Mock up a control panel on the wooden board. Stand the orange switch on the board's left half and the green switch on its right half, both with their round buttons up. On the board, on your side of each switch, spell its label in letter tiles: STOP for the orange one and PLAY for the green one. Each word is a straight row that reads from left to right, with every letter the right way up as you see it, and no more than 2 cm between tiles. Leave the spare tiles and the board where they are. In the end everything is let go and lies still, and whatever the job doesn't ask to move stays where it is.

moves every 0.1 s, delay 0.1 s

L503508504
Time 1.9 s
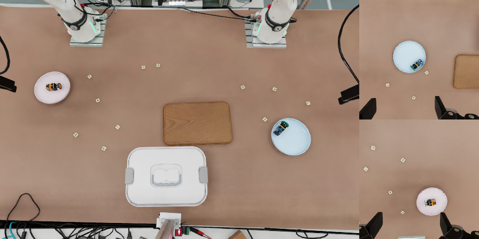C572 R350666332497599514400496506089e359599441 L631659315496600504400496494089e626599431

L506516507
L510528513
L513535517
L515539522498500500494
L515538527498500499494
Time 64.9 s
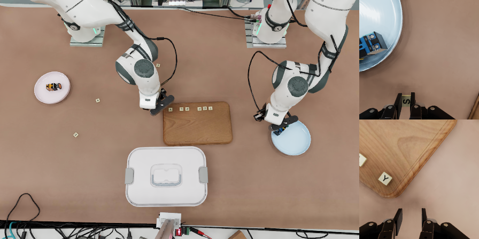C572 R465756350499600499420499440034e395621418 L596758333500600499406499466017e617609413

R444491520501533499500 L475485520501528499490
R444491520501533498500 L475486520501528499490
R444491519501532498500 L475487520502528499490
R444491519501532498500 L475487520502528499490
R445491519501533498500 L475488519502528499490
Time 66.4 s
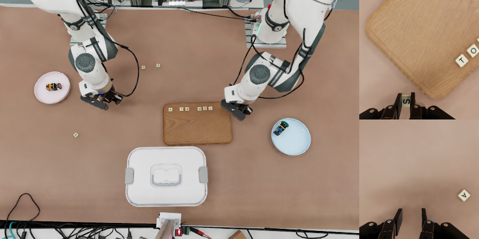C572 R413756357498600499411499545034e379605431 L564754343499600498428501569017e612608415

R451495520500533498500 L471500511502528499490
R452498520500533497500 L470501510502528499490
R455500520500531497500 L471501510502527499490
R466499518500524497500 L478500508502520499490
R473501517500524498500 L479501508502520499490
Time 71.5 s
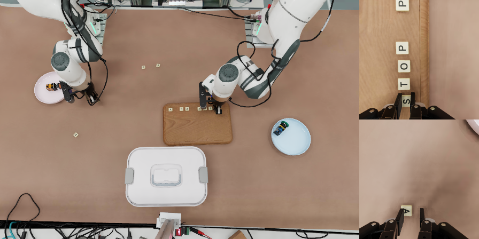C572 R388765365500600501461499592029e374605429 L542762350500600500498500600017e607616406

R502508491 L499499498
R502508492 L499499498
R501507494
R501504496
R500501498
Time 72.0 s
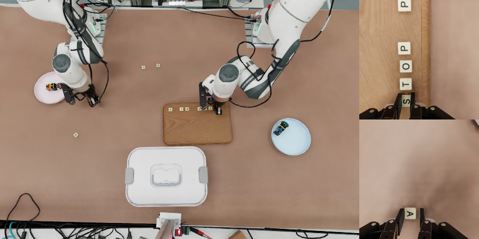C572 R388767363500600500461500592029e375606427 L542762349500600500498500600017e607616406

hold
R500498501
R500498502
R500498502
R500498502
R500498502
R500498502
R500498502
R500498502
R500498502500500500471 L500500500501500500517
R500497502500500500471 L500500500501500500517
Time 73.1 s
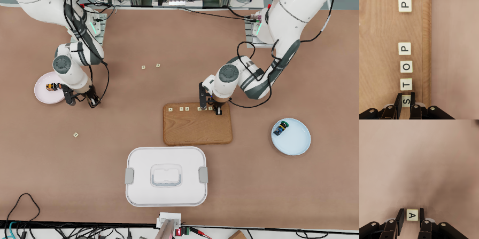C572 R388767363500600500461500592028e376607426 L542762349500600500498500600017e607616406

R500497502500500500473 L502491500501500500517
R499497503500500500483 L504482500501500500509
R500488503500499500483 L515475498501498500500
R501479502500499500483 L526469496501497501500
R508471502500490500490 L538469495501495503500
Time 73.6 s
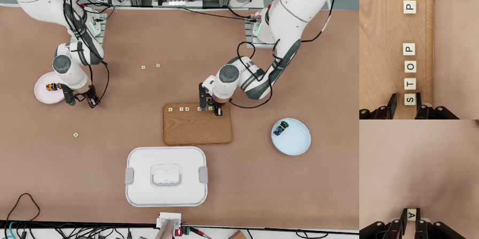C572 R388766362500600499461501592017e375606428 L542760347499600499497501600034e608616407

R514465501500482500490 L547471496501493505500
R523467501500475501490 L551477500501491506500
R529472500500473501490 L551481501500490507500
R534480498500471502490 L548484502499490507505
R537486495501471502490 L547485502498490507505
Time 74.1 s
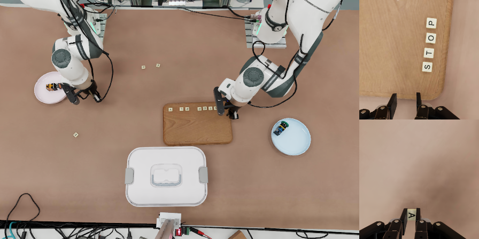C572 R396757362502600499441502580017e373602435 L557754341494600500486499599034e616611411

R538492492501471502490 L546485501498489507505
R538495490500470502490 L546485500498489507500
R538499489500470502490 L546486500497489507500
R538503488500470503490 L546486499497489507500
R539506488501471503490 L546487499496489507500
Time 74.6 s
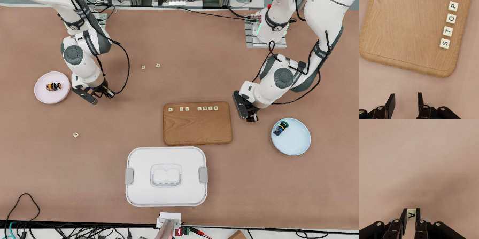C572 R412752362503600499414503550017e375602436 L575751336484599496470499595039e624607415

R540508486501471503490 L546487499496489506500
R540509486500471503490 L547487499496489506505
R540509485500470503490 L546487499496489505505
R540509486500470503490 L546487499495489505506
R541508486500470503490 L546487498495489505500
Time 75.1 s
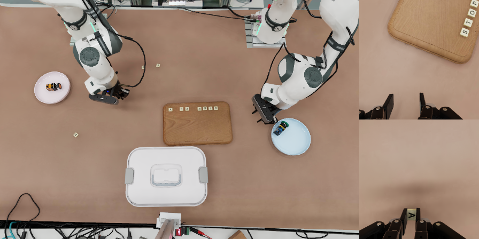C572 R425752360503600499402503519017e379604433 L589748331477597491458498591044e631606418

R541508486500471503490 L546488499495489505500
R541508486500471503490 L547489499495489504500
R541509486500471503490 L547491498495488504500
R541509486500471503490 L547492497495488504500
R542509485500471503490 L545496496495488504500
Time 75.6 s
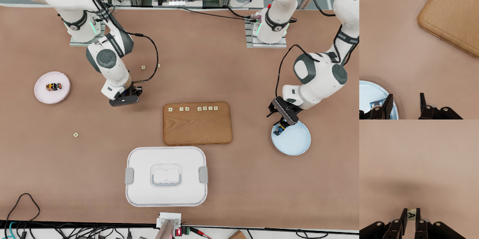C572 R440751358503600500402503482017e384608429 L606746326471594483445498584045e638605421

R542509485500471503490 L544500495495489504500
R542509485500471503490 L535508496495490504500
R542510485500471503490 L525514496495491504500
R542510485499471503490 L512518497496494504500
R542510485499471503490 L504519498497496503500
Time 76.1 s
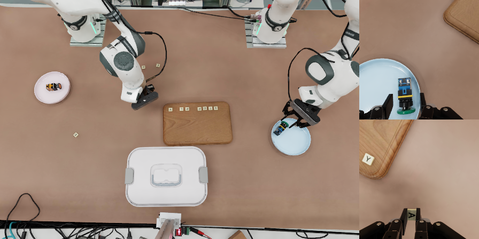C572 R455751356503600501415503448017e389613424 L621746323470592474435500576045e644606422

R543510485499471503490 L500514500498498502500
R543510486500471503490 L500508500
R543511485500471503490 L501503500
R543512484499471503490 L502500500
R543513484499471503490 L503499500
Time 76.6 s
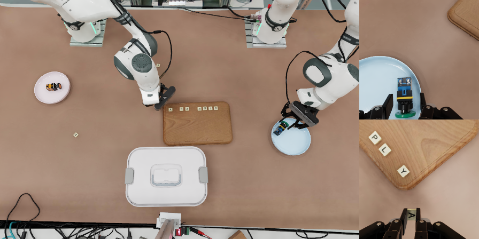C572 R470751354503600501440502420017e394619419 L620751323469591473433499574045e648609419

R543514484499471502490 L503499500
R541515485499473502490 L502500501
R537516485499476502490 L501500502
R531517486499480503490 L500500502
R525518487499482503490 L500500503
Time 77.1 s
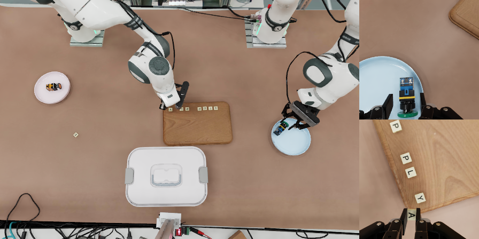C572 R483752351503600501471502404017e399627414 L621751322469591471433500574045e648609419

R520518488499484503490 L499500503
R516517489499485502490 L499500503
R513516489499487502490 L499500503
R510514490498490502490 L499500502
R507515491498491503490
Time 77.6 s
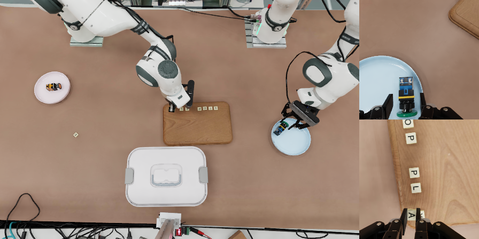C572 R490755350502600502490502401017e403633411 L621751322469591471433500574045e648609419

R506516492499491503490
R506518493499490503490
R505516493499493502490
R504515493499496502490
R502512493499498502490
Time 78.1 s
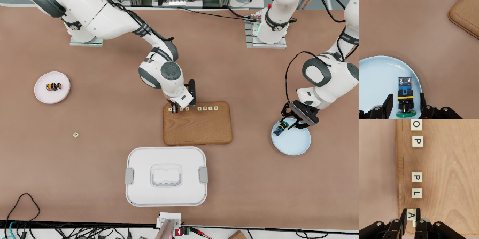C572 R491757350502600502501502400017e404635410 L621751323469591471433500574045e648609419

R502510492498499502490
R502509493
R502510493
R502509495
R502508497
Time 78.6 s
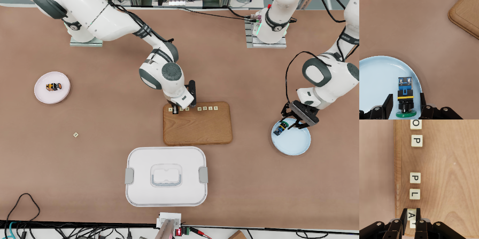C572 R491758349501600501503501400017e404637410 L621751323469591471433500574045e648609419

R501504498
hold
R500498500
R500497501
R499497501
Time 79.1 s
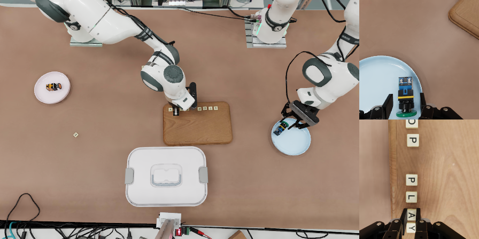C572 R492760347500600500502500400017e405639409 L621751323469591471433500574045e648609419

R498498501
R498499501
R498499501
R498499501
R498499501
R498499501
R498501501 L504500501500499500500
R498503501 L507502501500498500500
R498505501 L505509499
R498507501 L501514497
R498507501 L498515496
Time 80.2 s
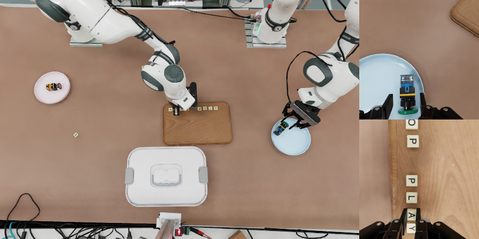C572 R492760348500600500502500400017e405639409 L622751323469591471432501573045e648610419

R498508501 L496518494
R499508501 L494520492
R499508500 L494522491
R499508500 L494520491
R499507500 L495519490
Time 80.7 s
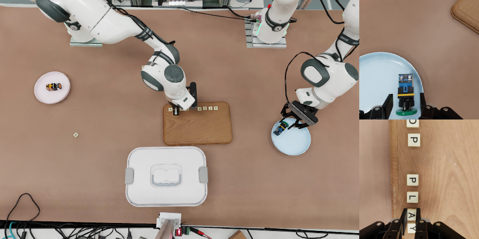C572 R492761348500600500502500400017e405639409 L622753323470591471432501573045e648610418

R500507500 L495519488
R500506499 L496517488
R500506499 L496517487
R501504499 L496516488
R502502499 L497515488
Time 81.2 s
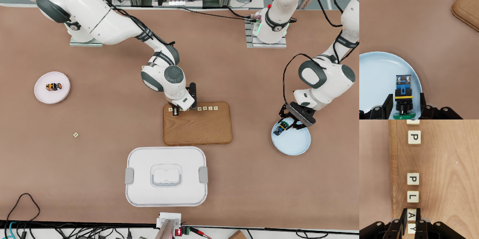C572 R491762348499600501502501400017e405640409 L621756323470591471432501573045e649612415

R503501499 L498514489
R502500499 L498513489
L498512490
L498512490
L498511491
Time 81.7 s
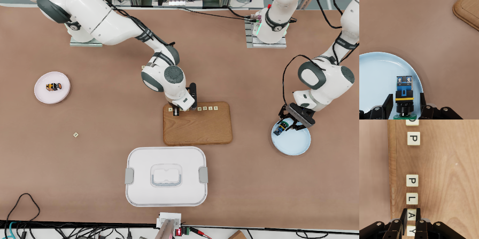C572 R492762348500600500502500400017e406640409 L621757322470591471432501573045e649613414

L498509494
L499505496
hold
L501498501
L501496502
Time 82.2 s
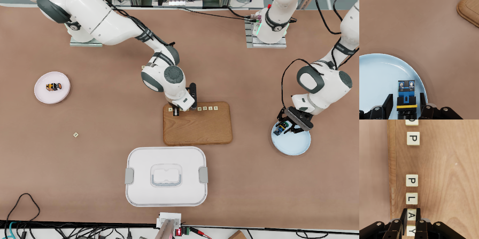C572 R492763348500600500502500400017e405640409 L620760320469590471431500573045e651616411

L501496502
L501496503
L501496503
L501497503
L501497503
L501497503
L500497503
L500498503
L499499504
L499500504
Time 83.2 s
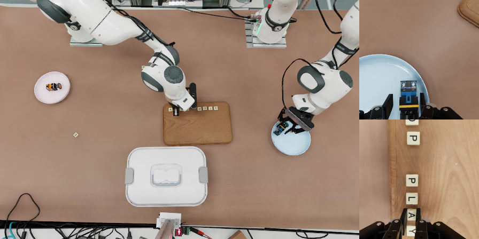C572 R492763348500600500502500400017e405640409 L620759319470590470431501573045e651616411

L499500503
L499500502
hold
hold
R500499500501500500517 L499499500500500501460
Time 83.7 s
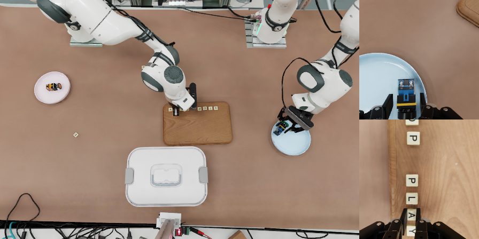C572 R492763348500600500502500400017e405640409 L620760320470591471431501573045e650615412

R500499500501500500517 L500499500500500501460
R498490501501500500517 L500499500500500501460
R496481501501500500508 L501500500501500500469
R483475504501500501500 L500491500501500500469
R470471508501499502500 L500481499500500500469
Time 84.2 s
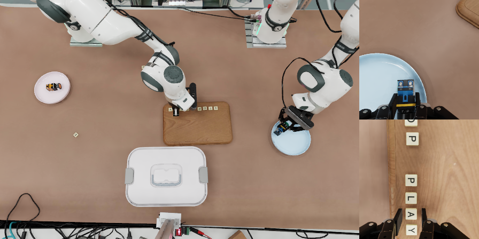C572 R492761347500600500502500400034e405639409 L620759320469591471431500573031e650615412

R457474514501499504500 L495469499
R449477519502498506500 L491460500501501499490
R445482521502498507500 L479463504503504497490
R445486521502497507500 L469468506505507494490
R444489520501496508500 L460477506507511490490
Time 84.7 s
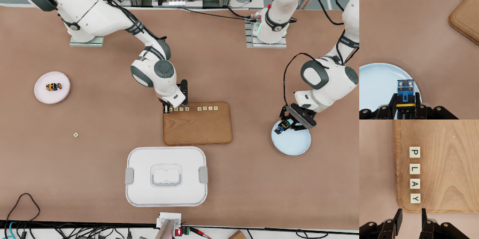C572 R479755349496600500500500400034e399629412 L616750320469591473433499575031e645610417

R444491518501496508500 L456485505508515487490
R445491517500496508500 L456491502508517486490
R445491516500496508500 L456493497508518486490
R446490515500496508500 L458496494507519486490
R446490514500496508500 L458498492507519485490
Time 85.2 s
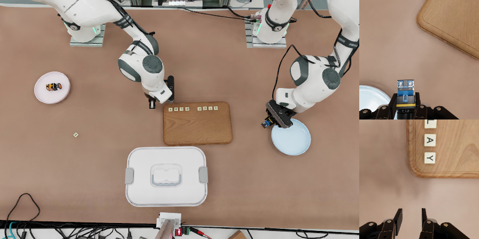C572 R460754355486599500501501400034e393621416 L599745325480597489450499586031e631605419

R446489514500495508505 L457500492506519485490
R446489513500495508505 L455502491506519485490
R446489514500496508505 L453505490505519485490
R446489514500496508500 L451509489505519486490
R446489514500496508500 L450512488505520485490
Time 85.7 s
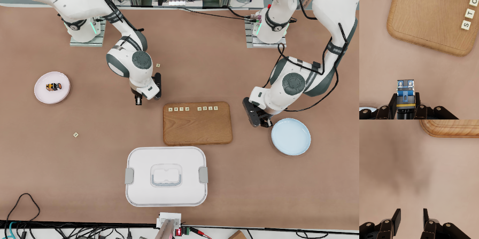C572 R442753359477597500503501400039e388614421 L583742328501600499472501596031e621607417

R446488513500496507500 L450513488504520485490
R446488513500496507500 L450513488503520485490
R447488513499496507500 L449513488503519485490
R447488512499495507500 L449513489502519484490
R449489513499495507500 L448513489501519484490
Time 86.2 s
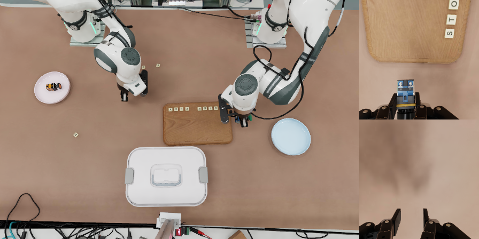C572 R424752364468595499505501400039e383609427 L567741329522598499497501600031e611612411

R449489512499496507500 L447513490500520483490
R450489512499496507500 L447514490500520483490
R450489511499497507500 L447514491499520483490
R450489511499497507500 L447515491498519484490
R450489511499497507500 L447515491497519484490
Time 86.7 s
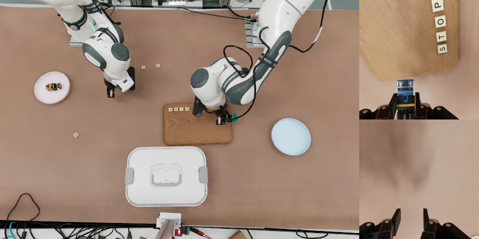C572 R406752368459591498507501400039e379605432 L549741329542590489523502597031e598619407

R450489511499497507500 L447515492497519483490
R450488511499498507505 L447515493496520483490
R450488511498498507505 L446516494496520483490
R450488511498498507506 L446516494495521483490
R450488511498498507500 L447516494495521483490
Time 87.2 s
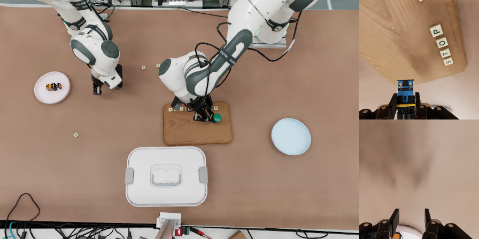C572 R388751373451587497510502400044e375602437 L532740330554579470545503589031e583629407

R450488511498498507500 L447515495494521483490
R450488511498498507500 L447515495494521483490
R450488511498499507500 L447516496493521483490
R451488510498499507500 L447517496492521483490
R451488510498499507500 L448521497491521484490
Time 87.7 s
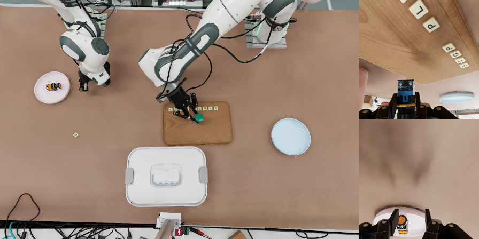C572 R369750377443582495511502401045e371600441 L514741330556563447566504575031e569639411

R450489510497498507500 L449524498490520484490
R450490510497498507500 L457527498491518485490
R450491510498499507500 L464529498492516486490
R465492506498499505500 L477525497495511489490
R469494504498499504500 L486523496498507492490
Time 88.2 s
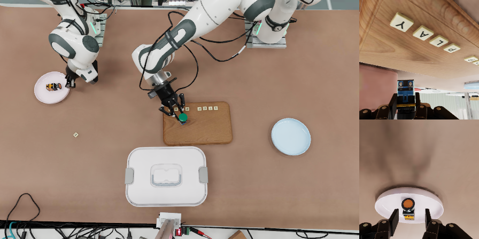C572 R352749381436576493513502401045e367598444 L498745331550547427581504558031e559649417

R473496502498499504500 L491520495499505493490
R473497502498499504500 L493519495500504494490
R478497501498499503500 L493518497500504494490
R481500500498500503500 L493517499501503495490
R484501498 L492516500501503495490
